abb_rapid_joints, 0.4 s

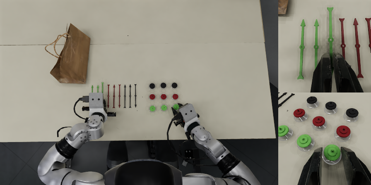R joints 5 -63 25 -31 54 17 -9, 238 -139 17, 71 40 -58, 48 -87 -2, 23. L joints -18 54 -26 -32 -93 38 62, 269 151 21, 65 -1 -76, -1 -100 0, 3. Camera 149 7 860, 18 0 -98, -2 -100 0
T_ROB_R: MoveAbsJ [4.8,-63.1,24.9,-31.4,53.8,17.4,-8.8], vmax, fine, tool0;
T_ROB_R: g_MoveTo 23.3;
T_ROB_L: MoveAbsJ [-18.4,53.5,-25.9,-31.6,-93.4,38.5,62.0], vmax, fine, tool0;
T_ROB_L: g_MoveTo 3.1;

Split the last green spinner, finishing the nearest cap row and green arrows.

T_ROB_R: MoveAbsJ [5.3,-63.2,25.5,-30.9,53.0,16.8,-8.0], vmax, fine, tool0;
T_ROB_R: g_MoveTo 0.0;
T_ROB_L: MoveAbsJ [-17.2,53.5,-26.6,-31.5,-92.4,38.4,61.4], vmax, fine, tool0;
T_ROB_L: g_MoveTo 0.0;
